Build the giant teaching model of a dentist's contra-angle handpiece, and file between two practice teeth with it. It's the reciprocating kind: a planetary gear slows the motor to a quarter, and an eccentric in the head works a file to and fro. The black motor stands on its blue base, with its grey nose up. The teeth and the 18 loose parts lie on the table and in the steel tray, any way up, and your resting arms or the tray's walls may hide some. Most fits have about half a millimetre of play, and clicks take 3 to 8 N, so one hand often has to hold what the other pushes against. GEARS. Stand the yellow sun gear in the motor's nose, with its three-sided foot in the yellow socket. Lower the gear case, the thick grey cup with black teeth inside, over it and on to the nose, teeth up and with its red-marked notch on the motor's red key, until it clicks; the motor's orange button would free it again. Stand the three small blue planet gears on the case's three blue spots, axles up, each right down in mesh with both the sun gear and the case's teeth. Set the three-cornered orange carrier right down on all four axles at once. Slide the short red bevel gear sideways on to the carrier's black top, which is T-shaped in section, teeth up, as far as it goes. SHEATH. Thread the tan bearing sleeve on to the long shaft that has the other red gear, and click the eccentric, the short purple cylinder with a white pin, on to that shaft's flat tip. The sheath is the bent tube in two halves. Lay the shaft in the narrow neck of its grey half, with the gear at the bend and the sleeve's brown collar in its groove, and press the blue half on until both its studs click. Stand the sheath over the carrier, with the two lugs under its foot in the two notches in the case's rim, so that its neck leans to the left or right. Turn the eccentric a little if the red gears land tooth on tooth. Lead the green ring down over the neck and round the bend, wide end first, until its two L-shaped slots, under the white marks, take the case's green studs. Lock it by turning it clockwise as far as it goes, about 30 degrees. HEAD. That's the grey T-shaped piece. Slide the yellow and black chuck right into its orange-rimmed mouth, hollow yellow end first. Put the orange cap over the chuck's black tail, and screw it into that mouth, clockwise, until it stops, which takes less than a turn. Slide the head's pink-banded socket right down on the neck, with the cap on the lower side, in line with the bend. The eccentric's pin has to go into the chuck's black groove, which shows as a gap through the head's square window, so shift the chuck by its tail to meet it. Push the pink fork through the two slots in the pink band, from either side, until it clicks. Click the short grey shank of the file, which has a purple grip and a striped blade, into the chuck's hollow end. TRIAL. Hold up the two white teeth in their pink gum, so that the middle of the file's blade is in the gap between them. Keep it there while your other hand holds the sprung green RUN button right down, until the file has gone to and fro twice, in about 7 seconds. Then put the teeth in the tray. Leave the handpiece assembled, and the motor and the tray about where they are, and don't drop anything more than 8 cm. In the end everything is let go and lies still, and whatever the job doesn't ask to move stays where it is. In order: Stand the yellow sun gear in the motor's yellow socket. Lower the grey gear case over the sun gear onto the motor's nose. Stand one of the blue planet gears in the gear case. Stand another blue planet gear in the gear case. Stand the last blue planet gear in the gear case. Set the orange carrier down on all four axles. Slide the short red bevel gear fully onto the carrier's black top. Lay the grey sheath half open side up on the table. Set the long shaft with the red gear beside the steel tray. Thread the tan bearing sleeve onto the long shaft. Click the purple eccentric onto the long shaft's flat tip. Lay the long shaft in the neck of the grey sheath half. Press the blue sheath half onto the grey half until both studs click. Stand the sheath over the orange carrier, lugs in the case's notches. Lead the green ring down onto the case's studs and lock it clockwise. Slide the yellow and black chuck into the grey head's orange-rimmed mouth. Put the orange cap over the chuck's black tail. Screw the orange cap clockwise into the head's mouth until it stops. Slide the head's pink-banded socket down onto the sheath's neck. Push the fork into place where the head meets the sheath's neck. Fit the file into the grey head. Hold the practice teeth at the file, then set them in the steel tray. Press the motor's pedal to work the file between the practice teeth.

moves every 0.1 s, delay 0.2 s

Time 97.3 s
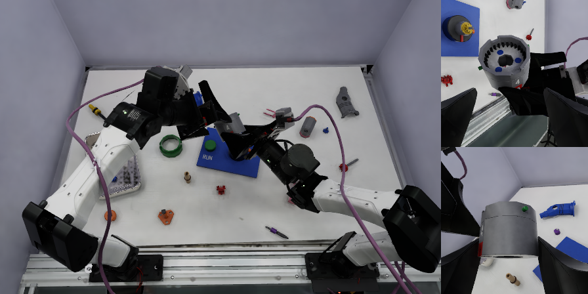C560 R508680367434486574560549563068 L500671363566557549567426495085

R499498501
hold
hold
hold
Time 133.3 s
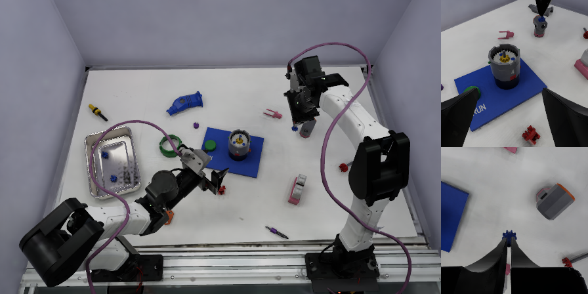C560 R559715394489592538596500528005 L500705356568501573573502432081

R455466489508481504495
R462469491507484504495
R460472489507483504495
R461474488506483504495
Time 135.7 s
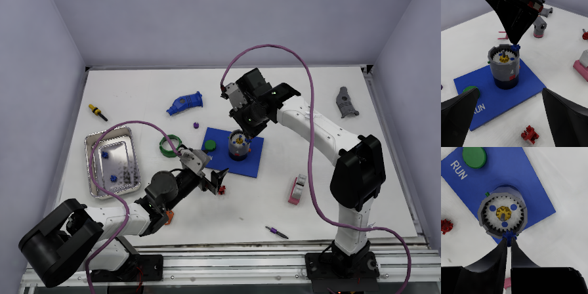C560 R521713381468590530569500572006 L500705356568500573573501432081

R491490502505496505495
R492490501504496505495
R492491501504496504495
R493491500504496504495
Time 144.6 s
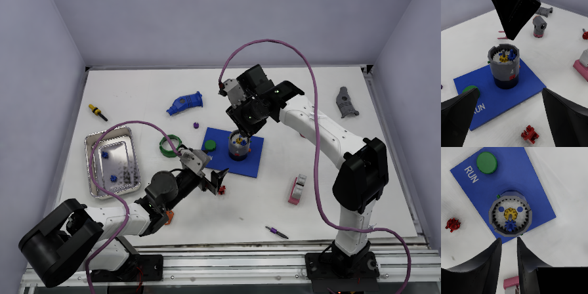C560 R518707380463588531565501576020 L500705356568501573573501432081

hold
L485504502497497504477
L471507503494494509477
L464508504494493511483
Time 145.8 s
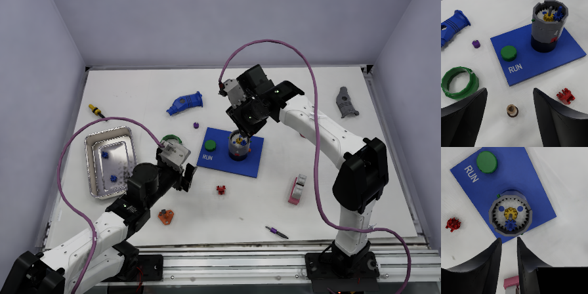C560 R518707380463588530565501576020 L476711357551526582584507446059

L467507501488494510500
L464506501487493509500
L463506501486492508500
L467503501489493507500
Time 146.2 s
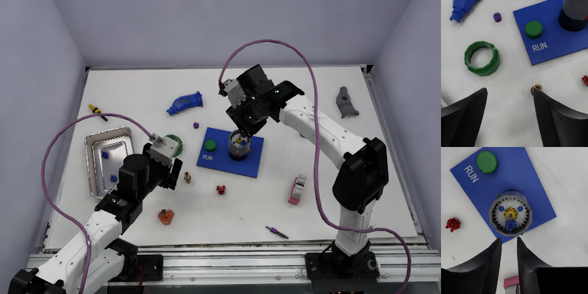C560 R518707380463588530565501576020 L465714358539542582588510453059

L465503502488492506500
L464506501486492506500
L469503501488493504500
L466502502487491503500
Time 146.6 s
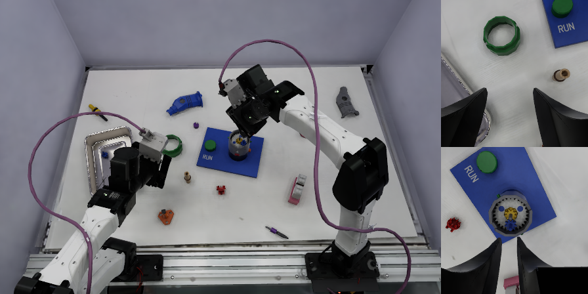C560 R518707380463588530565501576020 L453717358527554580592510462059

L465503501487491503500
L470501502488493502500
L465502503487492501500
L464502502487492500500
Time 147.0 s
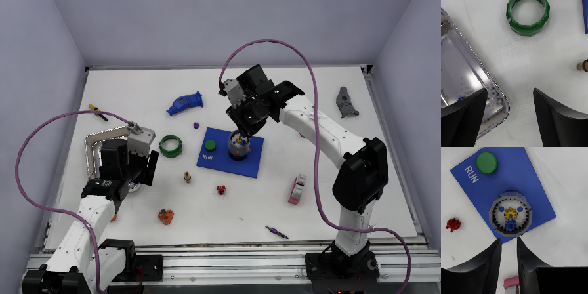C560 R518707380463588531565501576020 L442720358515566573595509472059

L470500503489493499500
L469501502489493499500
L472500501489494498500
L477498502492496498500
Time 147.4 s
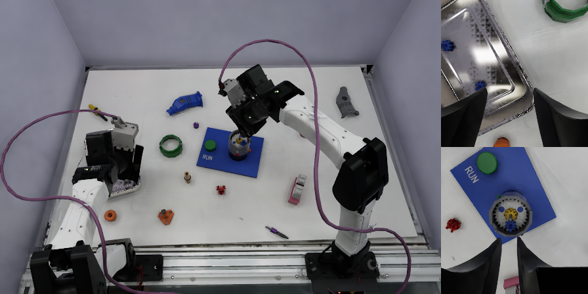C560 R518707380463588531565501576020 L430722358507576565598507482059

L477498502492496497500
L482499501493497497500
L484498503494497497500
L484498503495497497500
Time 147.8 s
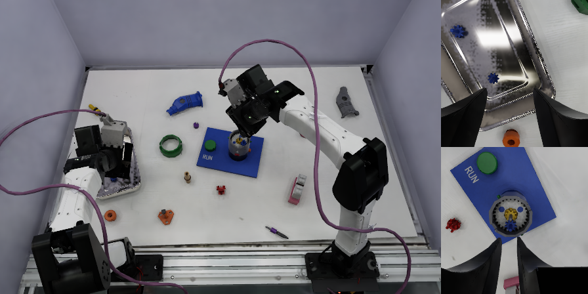C560 R518707380463588531565501576020 L423724358503582558599504488059

L487496502496498497500
L488495503497499497500
L490495503498499497500
L492496503498499497500
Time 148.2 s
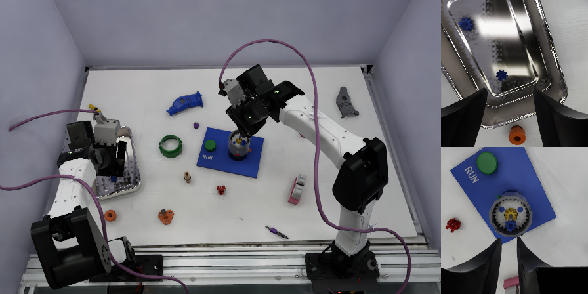C560 R518707380463588531565501576020 L418725358502585553600502492059

L492496503498499497500
L491496503498499497500
L492495503498499497500
L494495503
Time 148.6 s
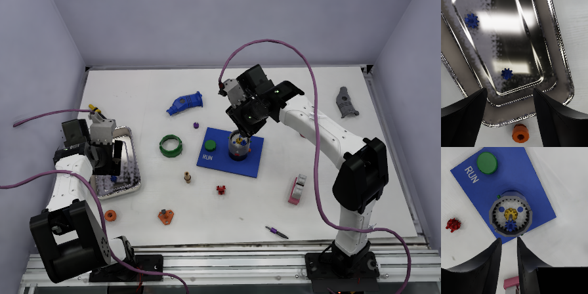C560 R518707380463588531565501576020 L416725358502586550600501494059

L498494503
L499494503
L499494503
L498493503
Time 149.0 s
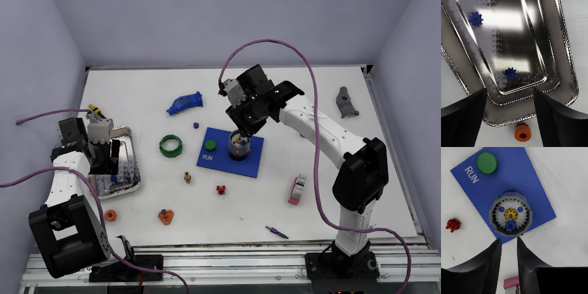C560 R518707380463588531565501576020 L414726358502587548600500495059

L498494503
L500497501
hold
L501501499
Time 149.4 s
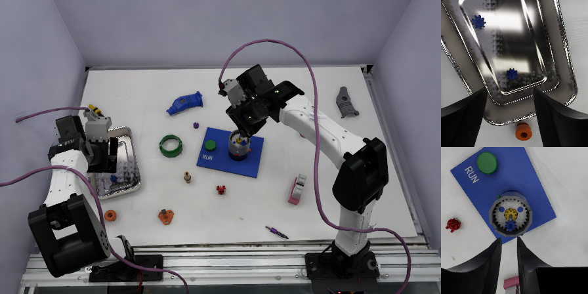C560 R518707380463588531565501576020 L414724359503587549600499495059

hold
hold
hold
hold
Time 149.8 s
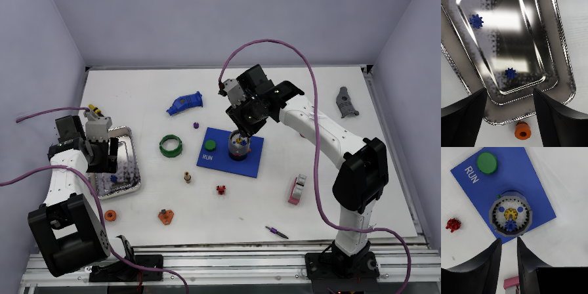C560 R518707380463588531565501576020 L414724358504587549600498495059

L500511501500500501469
L501520501500501501469
L501523501499501502479
L500527498
L500525499
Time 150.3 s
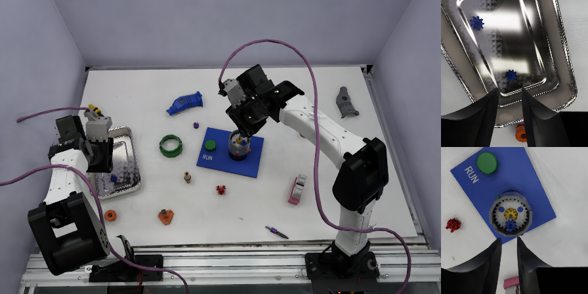C560 R518707380463588531565501576020 L414726359504587549600498495028

L500522499
L500520499
L500518499
L500517499
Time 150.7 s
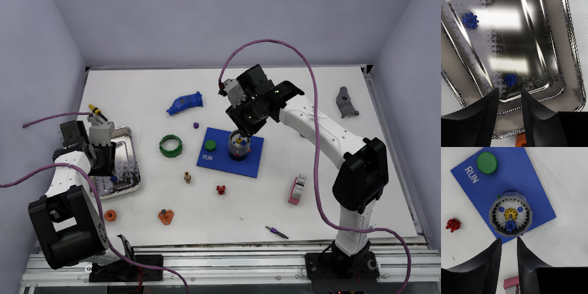C560 R518707380463588531565501576020 L414731359505588548600498494028

L500515498
L500515498
L500515497
L501514497
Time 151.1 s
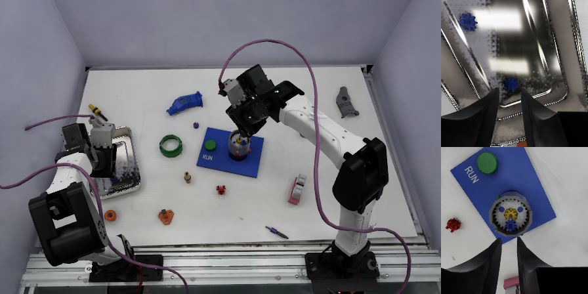C560 R518707380463588531565501576020 L414734359505587548600498494028

L501512496
L501509496
L501509496
L501509495
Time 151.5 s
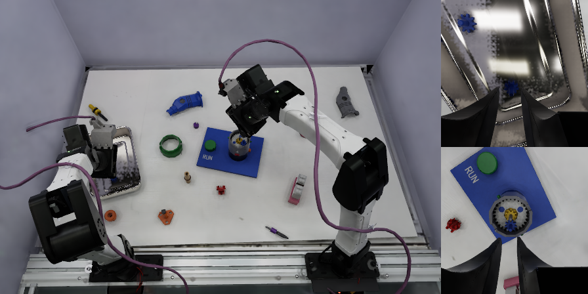C560 R518707380463588531565501576020 L414736359504587549600498494028

L501509495
L501508495
L501504498
hold
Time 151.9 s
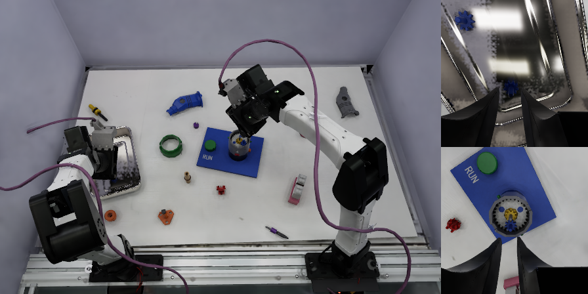C560 R518707380463588531565501576020 L414737359504587548600498495028

hold
hold
hold
hold
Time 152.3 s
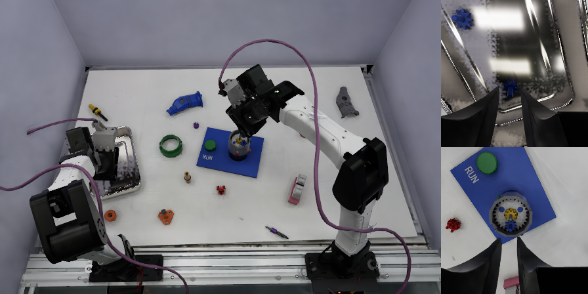C560 R518707380463588531565501576020 L414738358503588548600500494028

L500500499500500499472
L500500499500500499472
L500500499500500499483
L501500499500500499495
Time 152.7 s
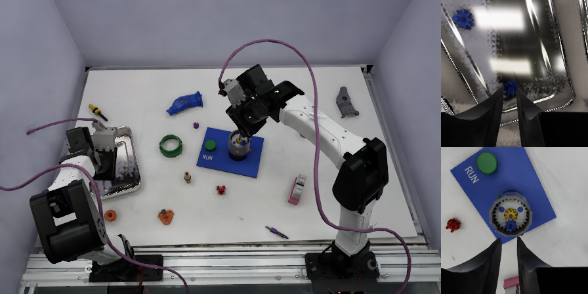C560 R518707380463588531565501576020 L414738358503588548600500494012

L500500499500500499495
L500500499500500499495
hold
hold
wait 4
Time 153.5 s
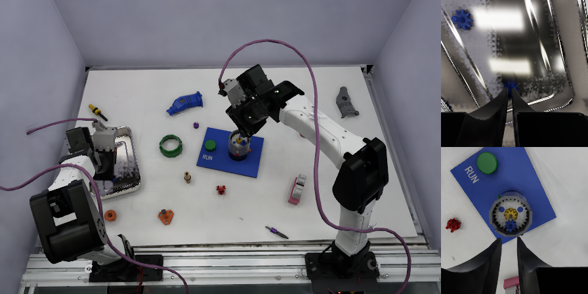C560 R518707380463588531565501576020 L414738359503588548600500494006

hold
R505500498503501508540 L500490500
R511500497505503516540 L500480500
R514499494507503521540 L506466501500502500495
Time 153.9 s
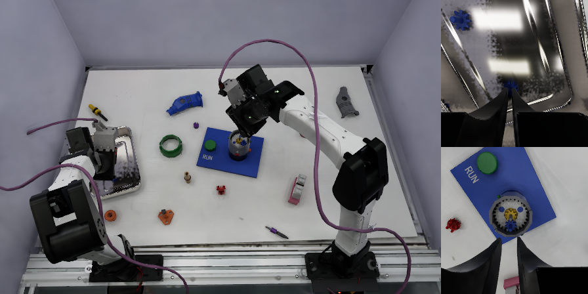C560 R518707380462587531565501576026 L414738359504587548600499494006

R511487499509503526528 L511453505501505501495
R504480507511502526523 L512450509503507502495
R499483506511499525510 L524455510503511501495
R499488503511498523500 L534464507501515501495
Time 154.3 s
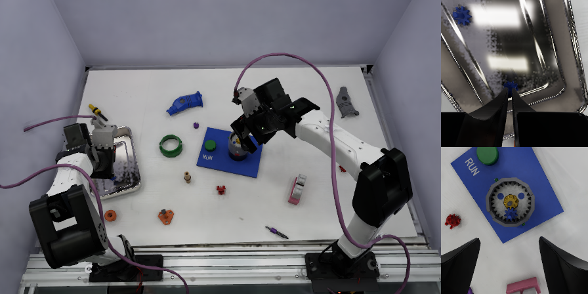C560 R524711376453581534567508574080 L415731358505588547600498492006

R502491500510498522500 L540469506500517500495
R504488499511498523500 L542469509501518500495
R504484500513497523500 L542468510502518500495
R504484500514496522500 L540470511503518501495
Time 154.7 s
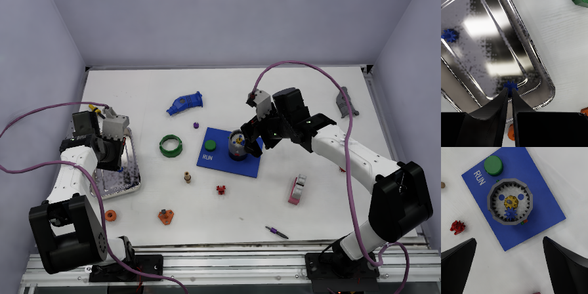C560 R526711375439569540565514574085 L425723360512588546598498478006

R504484499515495521500 L542473511502518501495
R504484498515494521500 L543476510502518500495
R505485497515494520500 L542478511501517500495
R506484497516493519500 L543480511501517500495
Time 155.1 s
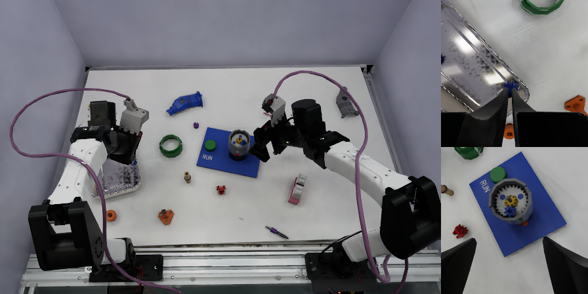C560 R529711374428553545562518577085 L437716363520588544592499460006

R506483496518493518500 L544480511501517500495
R507483495518492517500 L546480512502518500495
R507483494519492516500 L547481512502518500495
R507483494519492514500 L547481512502517500495
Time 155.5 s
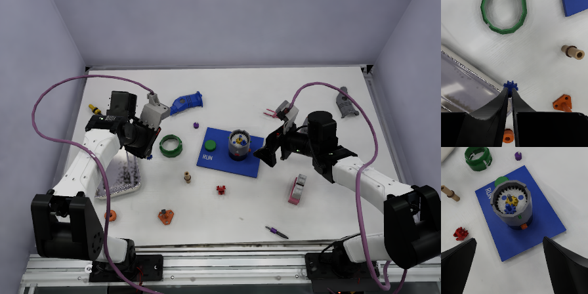C560 R532711372420537548557519580085 L450712366528588539583498444006

R507484493518492513500 L548482511502517500495
R504484494515493509500 L534485508502512500495
R504486495513493508500 L535485508502511499495
R505491494511493506500 L536485509502511499495
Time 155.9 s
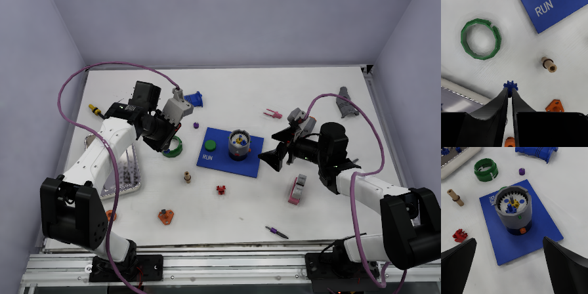C560 R535709371415521548551514585085 L464709369534588534572499430006

R508497493510494506500 L546483512502514499495
R507501494506495504500 L537486509502511499495
R505502493506495503500 L537487507502511499495
R504500493506495503500 L537486506502511500495
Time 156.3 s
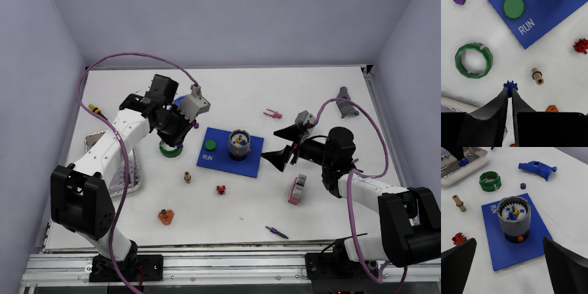C560 R536706371412510546547507588085 L474707372539587530563499423006

R506503493506496503500 L547484510502513500495
R506505494503497502500 L537486508502510499495
R506504495503497502500 L536489506501509499495
R505503495504497501500 L536489505501509500495
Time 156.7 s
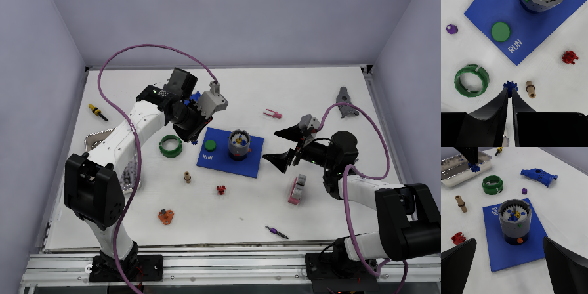C560 R537705370410505544544503590085 L486705374542587526554499416006

R506505494503497501500 L545486508502511499495
R505507494 L551488508502513499495
R505506495 L550490506501512500495
R503506496 L538491504501509500495
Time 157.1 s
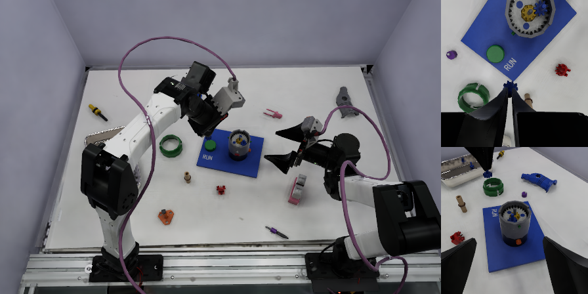C560 R538704369409502542542499591085 L497704377544587522546499411006

R504507496 L535493502501509500495
R504508497 L530494500501508500495
R504509497 L527492502501507499495
R503508497 L524499500501506499495
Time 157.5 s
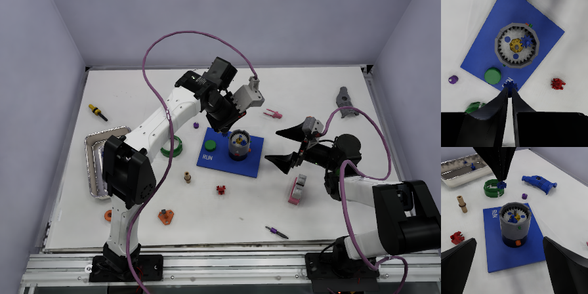C560 R538704369409501541541498591085 L508703380546587518538499407006

R501505498 L518504498500505500495
R500502499 L515504498501504500495
L512504499501503499495
L510502500502503498495
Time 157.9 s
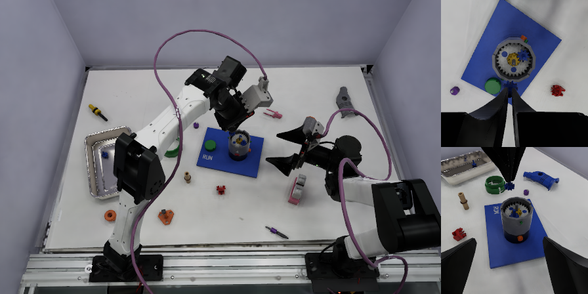C560 R539706368409502541541500591085 L513705381546587516534499406006

L508502501503502498495
L507505501503502498495
L506505501503501498495
L506501502503501498495
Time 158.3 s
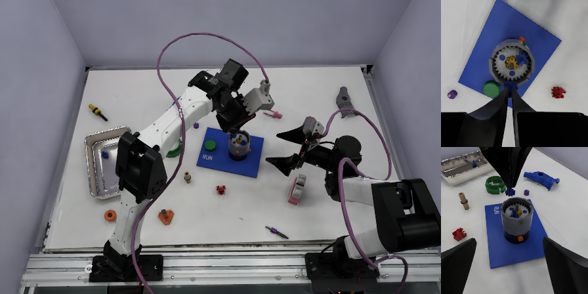C560 R539706368409502540540500591085 L514708381546588514532498405006

L507494503504501497495
L507490503504501497495
L507490502504501497495
L506490501504501497495
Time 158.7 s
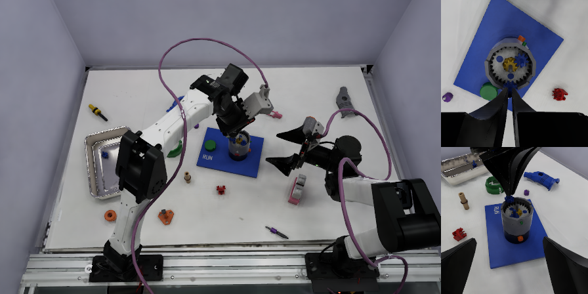C560 R539706368409502540540500591085 L514712380545588513532498405006

L506490501504501497495
L505490501503501497495
L505488501503501497495
L504488500503501498495
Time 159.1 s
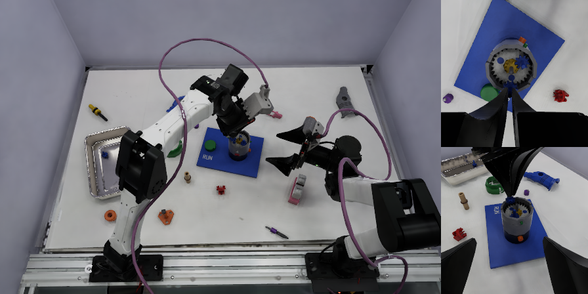C560 R539706368409502540540500591085 L514712381545588514532498405006

L504489500503501498495
L503490500502501498495
L502493500
L501498501
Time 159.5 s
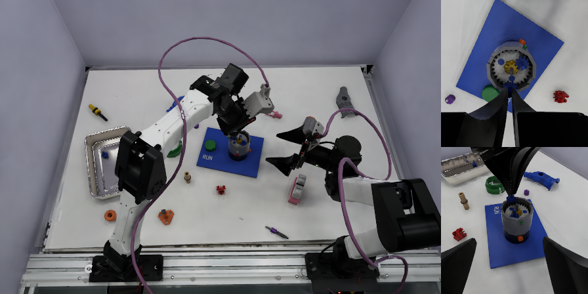C560 R539706368409502540540500591085 L515710381547587515532499405006

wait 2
L501501501501501499495
L500501501502502498495
L500504501
L499508499
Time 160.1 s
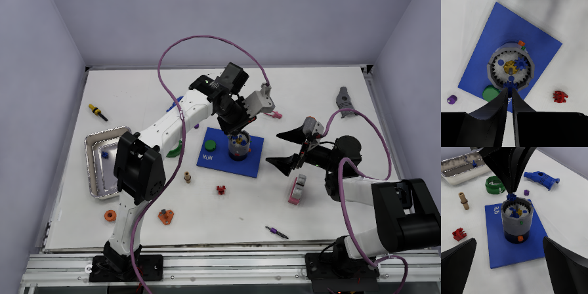C560 R539706368409502540540500591085 L515709381548586515531500405006

L497511498
L497514498
L497514498
L497513498
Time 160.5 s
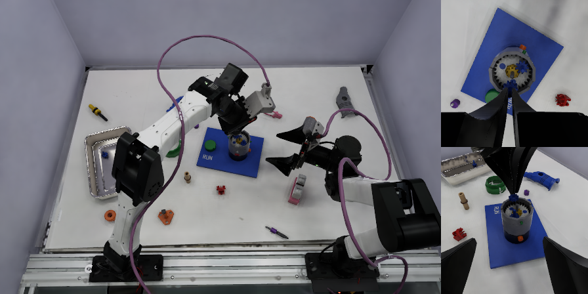C560 R539706368409502540540500591085 L516710381550585517529501404006

L496512498
L495512497
L494510497
L495507498
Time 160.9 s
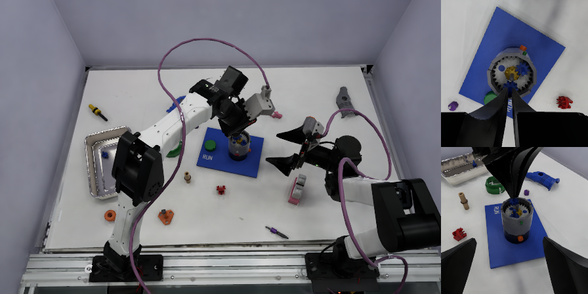C560 R539706368409502540540500591085 L516712381550585516529501404006

L495505499
L495505499
L495505498
L495505498
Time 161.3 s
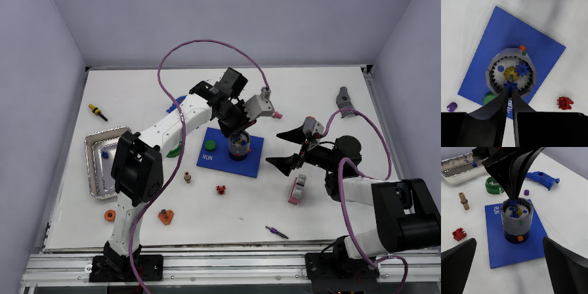C560 R539706368409502540540500591085 L516713381550585516529502404006

L495505498
L496504499
L497503500
L498501501
hold
